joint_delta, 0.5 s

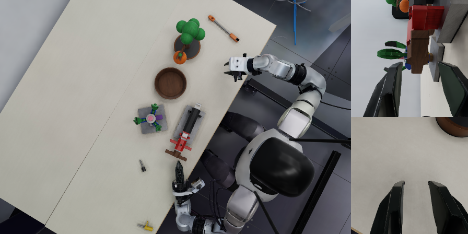R joints 4 -61 -19 -32 42 61 29, 249 -231 71, 56 32 -76, 54 -84 3, 26. L joints 9 41 19 12 89 -70 50, 200 180 68, 63 -77 1, -2 -3 -100, 35. Camera 293 65 1083, 2 -3 -100, -83 -56 0

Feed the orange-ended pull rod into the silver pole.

R339458535710530686453499 L500501496500495503500499
